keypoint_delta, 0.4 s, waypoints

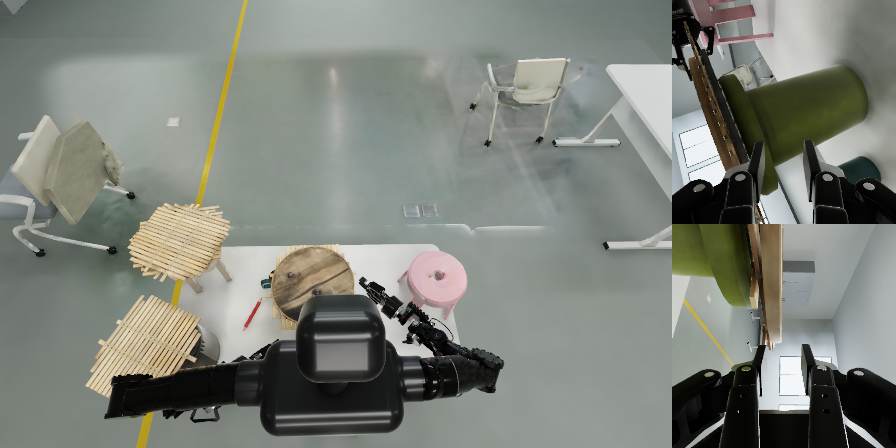R 117 1154 459, -73 0 69, -1 -100 -1, 30. L -190 1203 244, 68 39 62, -44 90 -8, 31. Camera 1431, 1 85 52, 100 -2 0

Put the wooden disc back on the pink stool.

R499504500499505498500496499 L520486502518480500501465507
